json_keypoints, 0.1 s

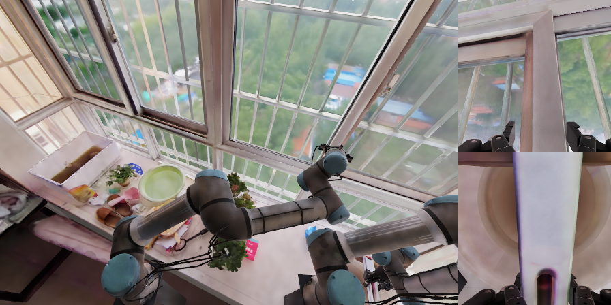R 90 -756 214, -35 19 -92, -35 -94 -6, 51. L 559 -473 764, 74 -45 -50, 52 86 0, 64. Camera -112 27 1431, 67 2 -74, 6 -100 3
{"right": {"points": [132.8, -778.6, 324.1, 102.6, -722.9, 216.3, 78.0, -789.2, 212.2]}, "left": {"points": [470.4, -419.3, 824.5, 580.9, -437.1, 764.3, 537.4, -508.9, 764.2]}}

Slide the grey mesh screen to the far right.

{"right": {"points": [132.8, -778.5, 324.1, 95.6, -741.6, 215.1, 84.9, -770.2, 213.3]}, "left": {"points": [468.3, -423.4, 823.6, 578.6, -441.7, 763.3, 535.4, -512.8, 763.2]}}
